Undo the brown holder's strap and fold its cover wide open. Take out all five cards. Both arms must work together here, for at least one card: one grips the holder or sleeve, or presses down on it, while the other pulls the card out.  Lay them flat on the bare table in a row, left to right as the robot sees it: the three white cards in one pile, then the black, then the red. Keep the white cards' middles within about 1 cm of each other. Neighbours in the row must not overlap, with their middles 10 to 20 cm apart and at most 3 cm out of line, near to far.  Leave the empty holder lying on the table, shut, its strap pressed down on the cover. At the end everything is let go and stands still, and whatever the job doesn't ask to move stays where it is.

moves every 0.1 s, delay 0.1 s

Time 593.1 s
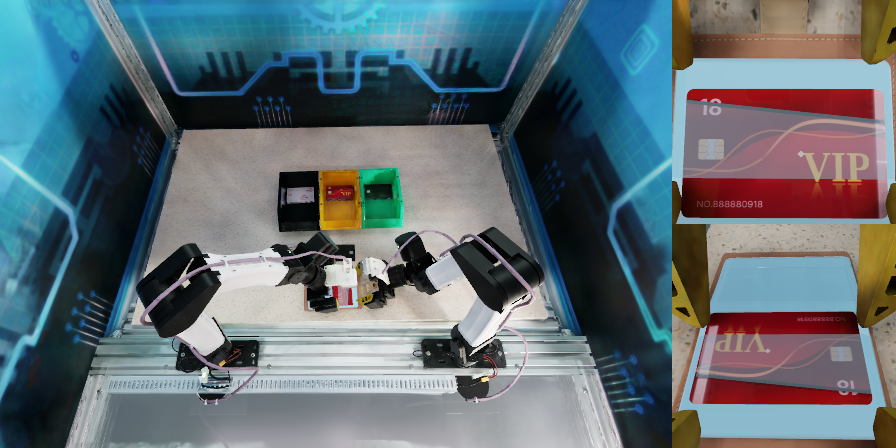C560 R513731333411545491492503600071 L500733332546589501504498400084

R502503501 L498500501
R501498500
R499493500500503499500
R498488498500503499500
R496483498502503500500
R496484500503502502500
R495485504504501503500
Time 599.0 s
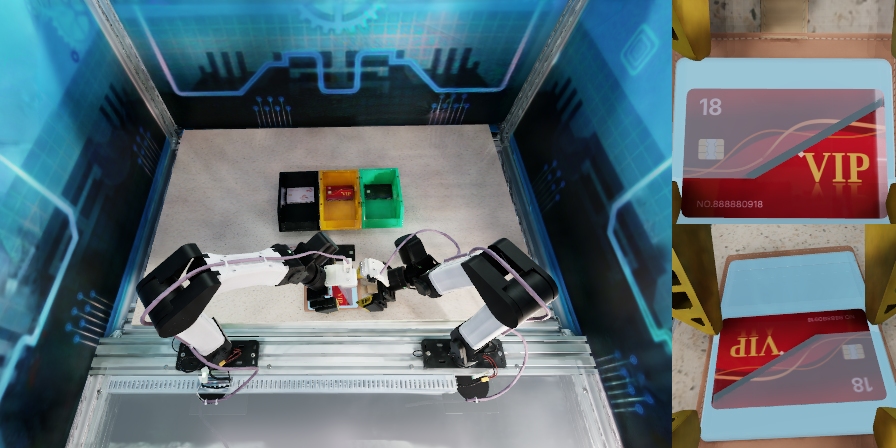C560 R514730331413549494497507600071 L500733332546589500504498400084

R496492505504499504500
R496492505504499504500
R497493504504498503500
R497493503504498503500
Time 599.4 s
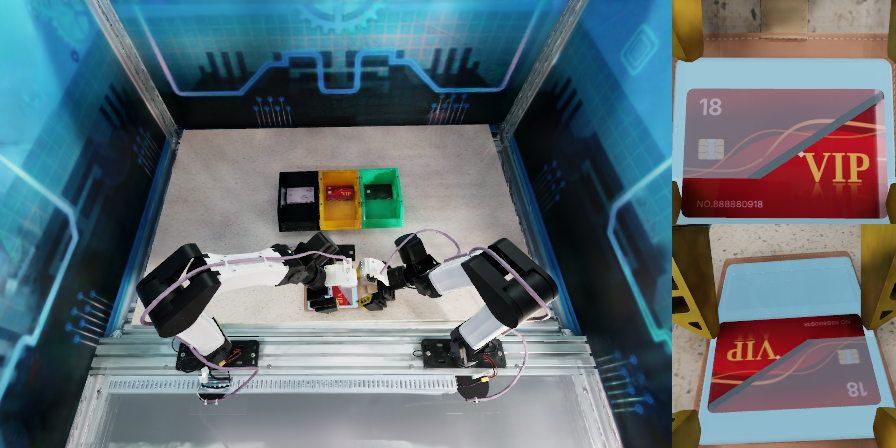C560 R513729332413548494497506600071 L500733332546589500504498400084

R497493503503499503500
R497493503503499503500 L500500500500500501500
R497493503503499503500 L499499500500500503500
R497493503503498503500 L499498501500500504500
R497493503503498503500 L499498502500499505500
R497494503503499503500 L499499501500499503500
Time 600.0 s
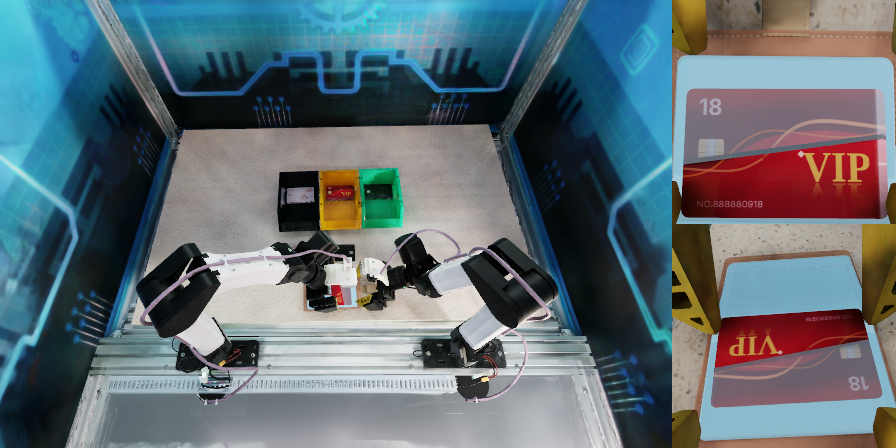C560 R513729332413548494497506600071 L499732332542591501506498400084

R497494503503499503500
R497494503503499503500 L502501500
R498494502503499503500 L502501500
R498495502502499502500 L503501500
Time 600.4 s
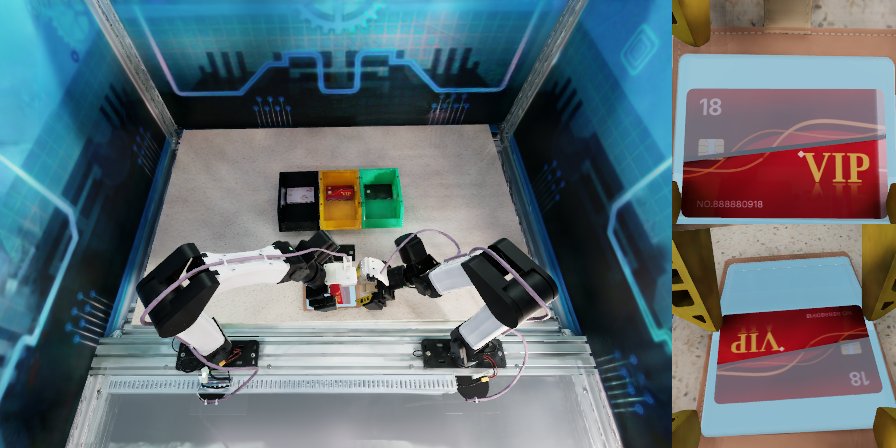C560 R513729332412548495497505600071 L499732333541591501507498400084

R498495501502498502500 L503501499
R498495501502499502500 L503501499
R498495501502499502500 L503501500
R498495501502499502500 L503501500
R498496501 L503501500
R498496501 L503501500
R499496501 L503501500
R498496501 L503501500
R498496501 L503501500
R499496501 L503501500
R498496501 L502501500
R498496501
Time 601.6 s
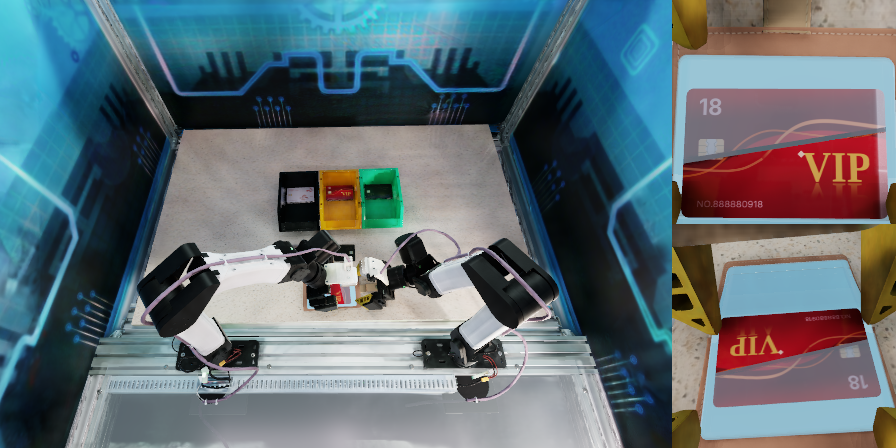C560 R513729332412547495497505600071 L499732333541591501506499400084

R498496501
R498496501
R498496501
R499496501
R499496501
R499497500
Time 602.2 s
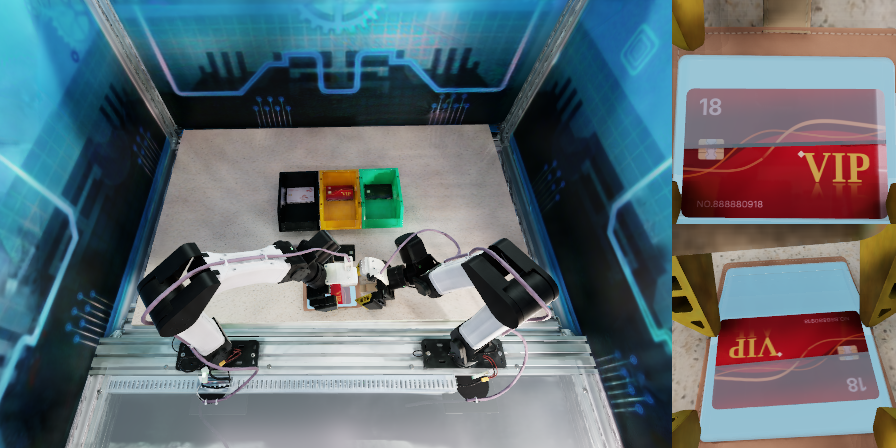C560 R513728333412547495497504600071 L499732333541591501506499400084

R499497500
R499498500
R498499502501498504500
R496500504502498506500
R496502504502497508500
R496505503502497508500
R499505501500498506500
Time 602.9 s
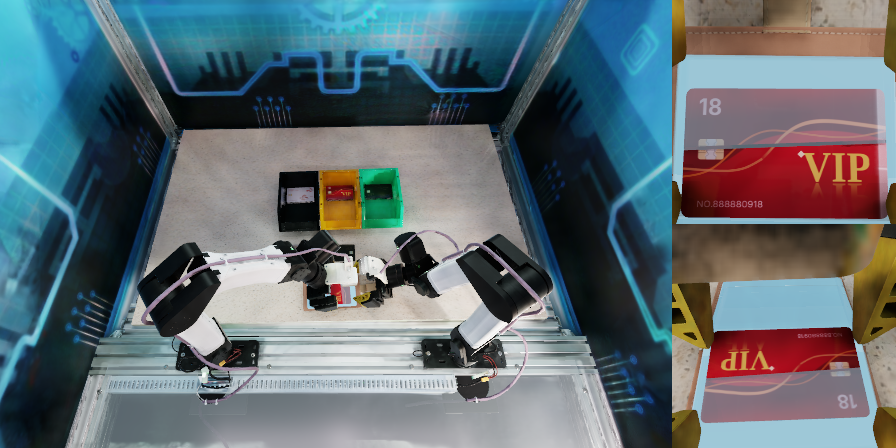C560 R511728334410542495494500600071 L499732333541591501506499400084

R500505499499498503500
R501504499498499502500
R502505498497499501500
R502506498496499500500
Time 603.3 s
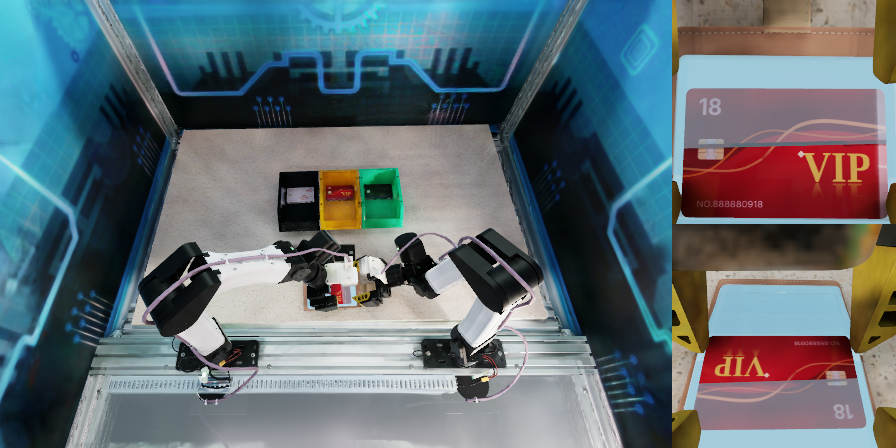C560 R511728334408540495493497600071 L499732333541591501506499400084

R503506498496500500500
R503506498496500500500
R503506498496500500500
R503506498496500499500
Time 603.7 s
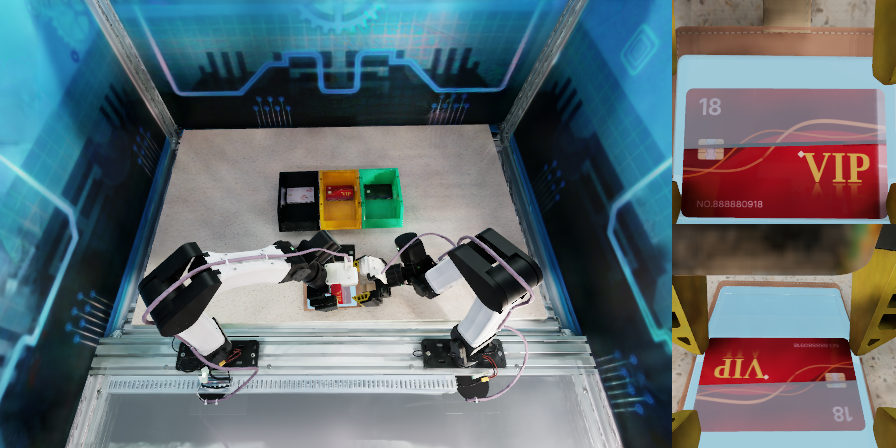C560 R511728334408539495493497600071 L499732333541591501506499400084

R503507497496500499500
R503507497496500499500
R503507497496500499500
R503507497496500499500
R503507497496500499500
R503506498496500499500
R503504498497500500500
R502502498
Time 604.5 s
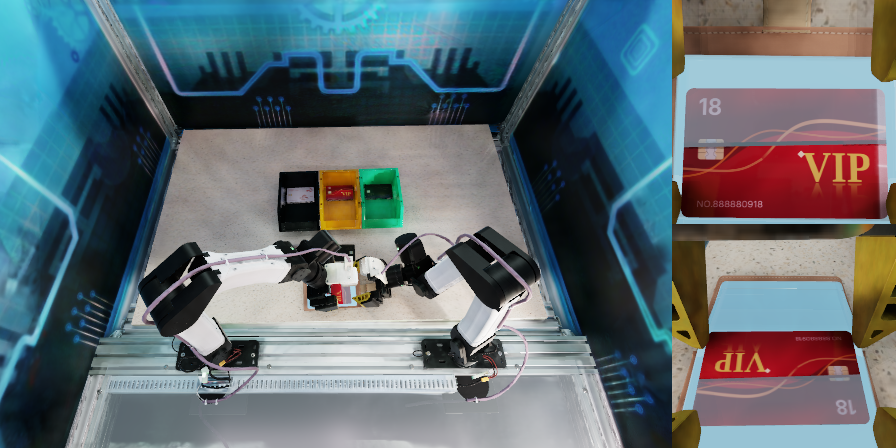C560 R511729334408540494493499600071 L499732333541591501506499400084

R501502498
hold
hold
hold
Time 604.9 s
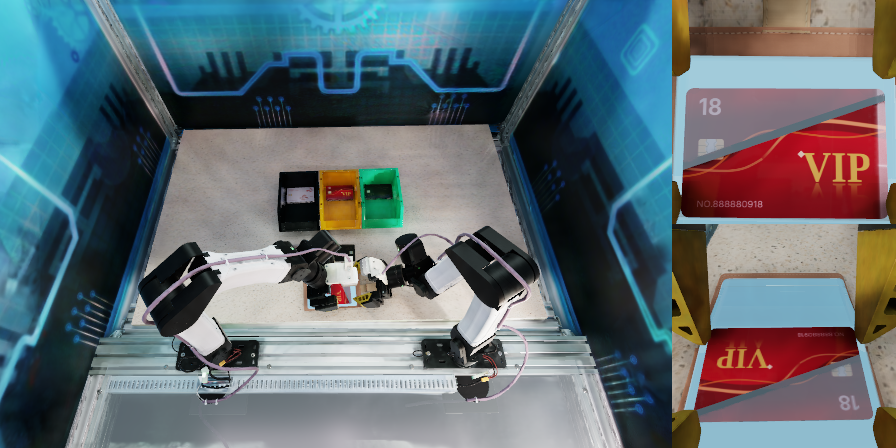C560 R511730334408540494493500600071 L499732333541591501506498400084

hold
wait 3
R501502500499500499500
R502503500
R502505500498501499500
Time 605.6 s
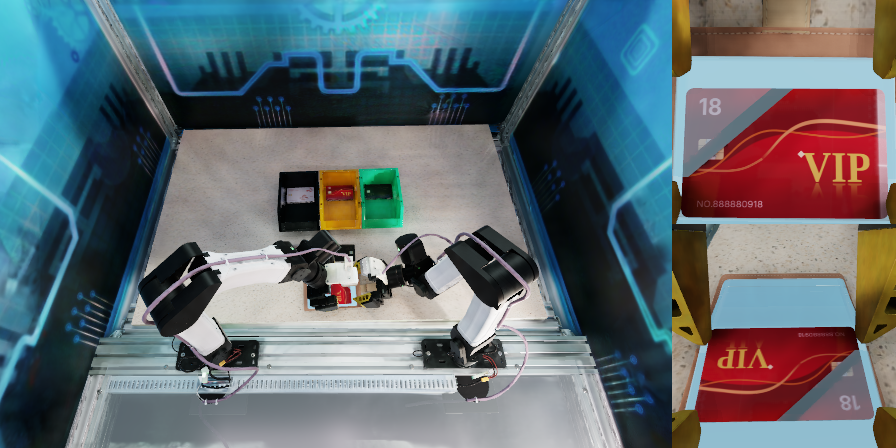C560 R511730334408539494493501600071 L499732333541591501506498400084

R502506500497501498500
R502505499
R502504500
R501504499
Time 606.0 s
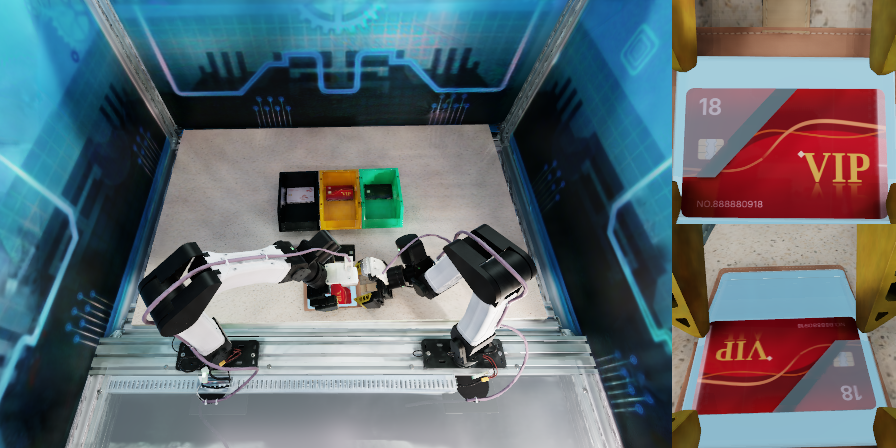C560 R512731334409540494494503600071 L499732333541591501506498400084

R501505498498500498500
R501504498
R501504498
R501504498
R501504498
R501504498
R501504498
R501504498
R501504499
R501504499
R501504499
R501504499
R501504499
R501504499
R501503499
R501503499
R501503499
R501503499
R501503499
R501503499
R501503499
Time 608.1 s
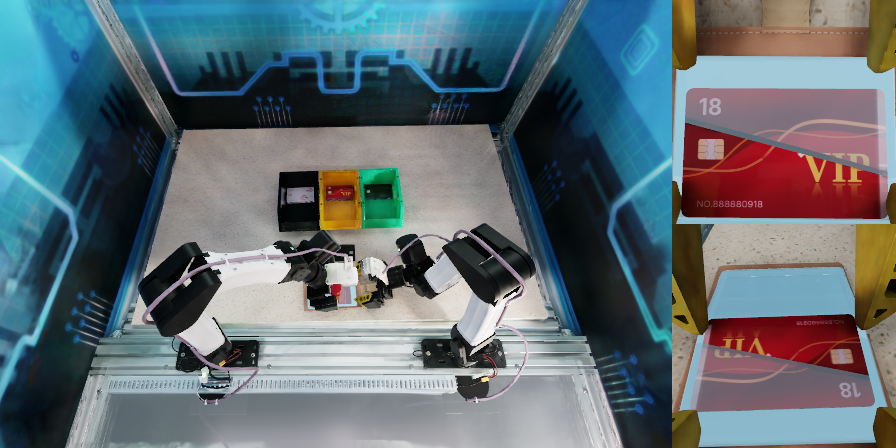C560 R512731334409540493494502600071 L499732333541591501506498400084

R501503500
R501503500
R501503499
R501502500
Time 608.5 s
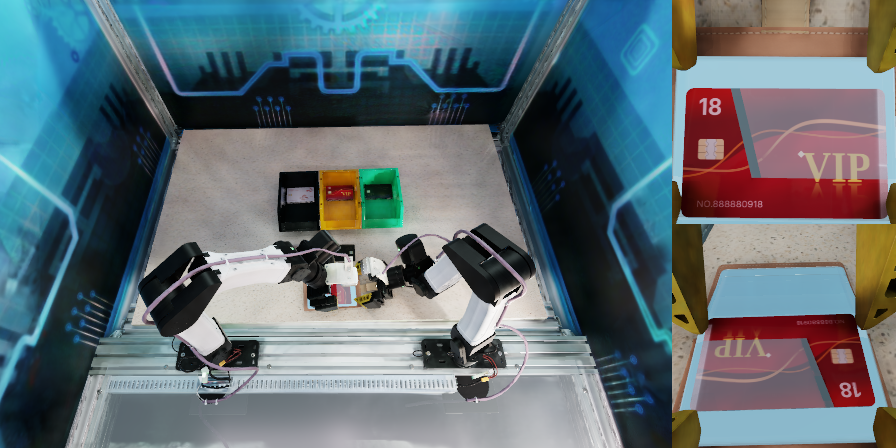C560 R512731334409540493494502600071 L499732333541591501506498400084

R501502500
R501502500
R501502500
R501502500
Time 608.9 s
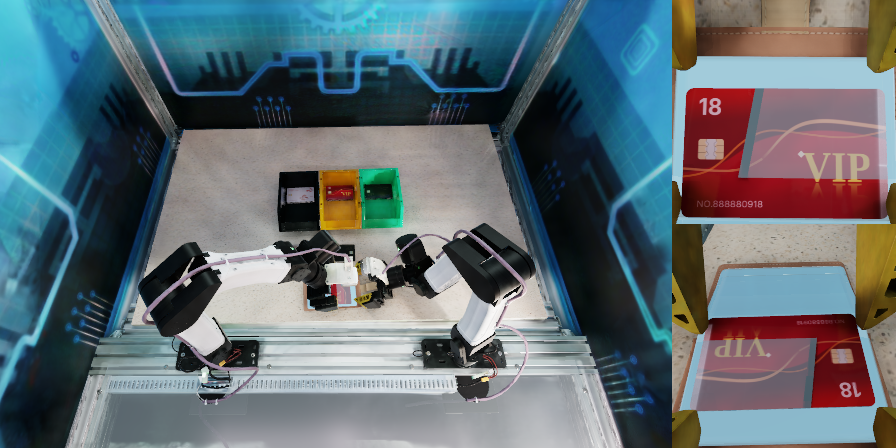C560 R512731334409540493494503600071 L499732333541591501506498400084

R501502499
R501502500
R501502500
R501502499
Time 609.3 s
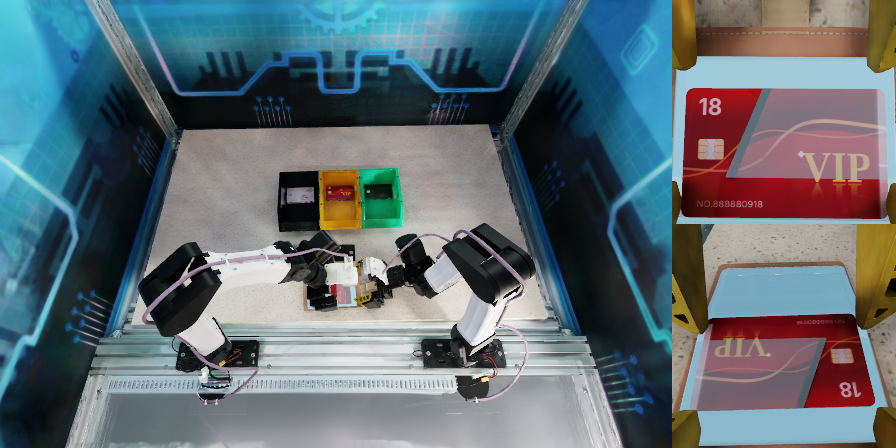C560 R512731334409540493493503600071 L499732333541591501506498400084

R501502500
R501502499
R501502500 L497498500
R501502500 L495497500
R501502500 L494496500
R501502499 L493496500
R501502500 L493496499
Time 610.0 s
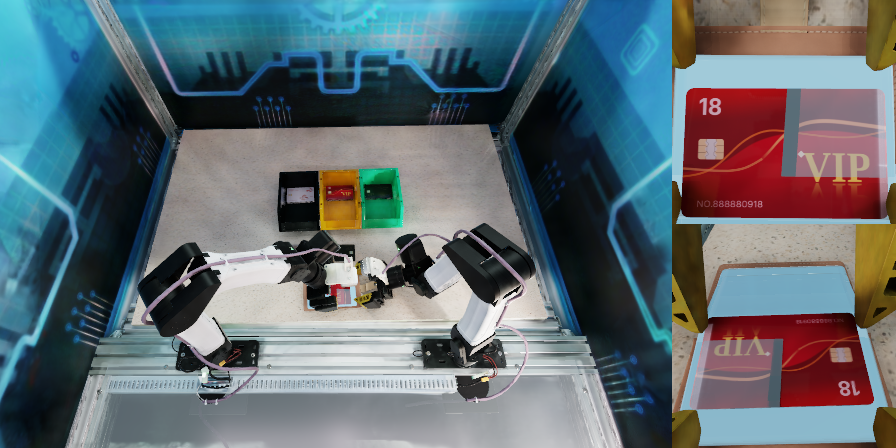C560 R512731334409540493493503600071 L499732332541591501506498400084

R501502500 L491496499
R501502500 L490496499
R501502500 L490496499
R501502500 L490495499
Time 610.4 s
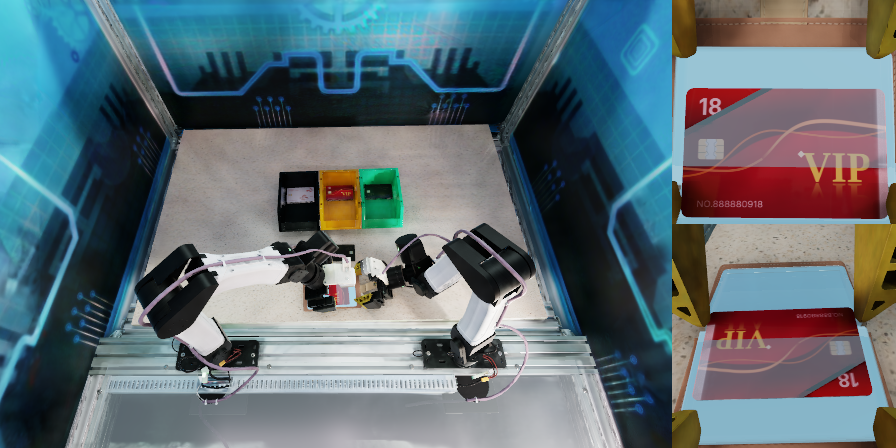C560 R512731334409540492493503600071 L497732332541591501506499400084

R501502501 L490496500
R501502501 L490495500
R501502501 L492496500
R501502501 L494496500
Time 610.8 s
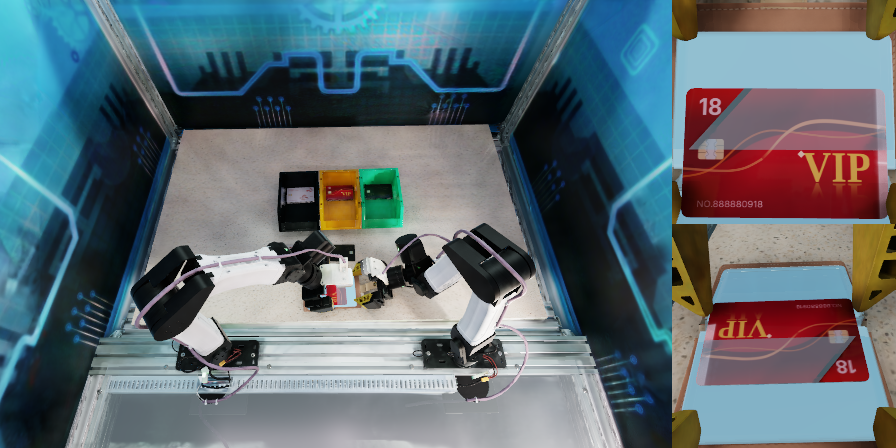C560 R512731334409540492493503600071 L496732332541591501506499400084

R501502501 L495496500
R501502501 L495496500
R501502501 L495496500
R501502501 L495496500
R500502501 L495496500
R500502501 L497496500
